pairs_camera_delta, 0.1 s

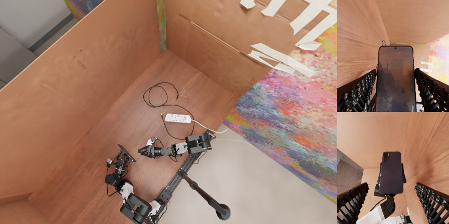R -179 267 1109, -100 4 4, 5 35 93, 96. L -294 270 1113, 17 -92 36, -7 -37 -92, 77. Camera 1314, 1 -28 -96

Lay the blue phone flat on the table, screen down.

R: position x=+0 y=+0 z=+0 grip=+1 | L: position x=-1 y=-2 z=-3 rotation rx=+0.3 ry=-0.7 rz=+0.2 grip=-11
